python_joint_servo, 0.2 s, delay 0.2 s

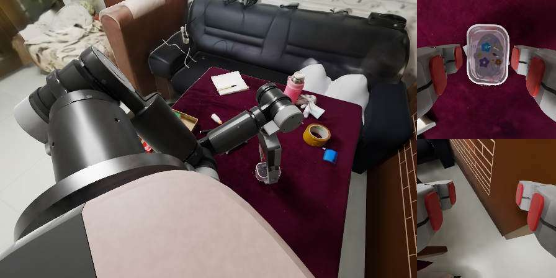R joints -108 91 -112 111 -28 -49 -154, 538 -417 40, 75 -1 -66, -1 -100 1, 106. L joints -113 -117 102 -88 18 102 12, 473 280 40, 22 -11 -97, -47 -88 0, 88. Torso joints 118. Base. Head 58 52. Camera 42 66 776, 33 52 -79, 85 -53 0
right.servo_j([-1.892, 1.589, -1.948, 1.933, -0.491, -0.857, -2.693])
right.gripper.move(0.106)
left.servo_j([-1.970, -2.047, 1.775, -1.531, 0.314, 1.783, 0.216])
left.gripper.move(0.088)
torso.move(0.118)
base.move(0.000, 0.000, 0.000)
head.move(1.013, 0.906)

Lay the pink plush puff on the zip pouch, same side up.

left.servo_j([-2.046, -1.951, 1.853, -1.586, 0.168, 1.927, 0.234])
head.move(1.011, 0.906)
